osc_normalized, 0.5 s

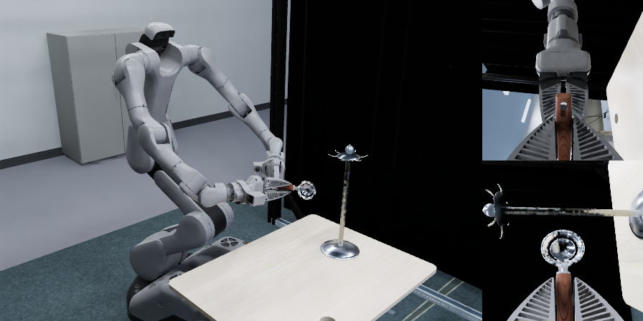R 504 -60 253, 50 86 -11, -5 -10 -99, 23. L 452 -53 255, 51 -86 6, -4 -9 -99, 20. Base. Camera 1266 -1551 970, -51 79 -34, 84 54 0

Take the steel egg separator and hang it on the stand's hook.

[-0.004, 0.004, -0.010, -0.009, 0.000, 0.004, 0.27, 0.007, 0.002, 0.007, -0.005, -0.002, 0.005, 1.00, 0.000, 0.000, 0.000]
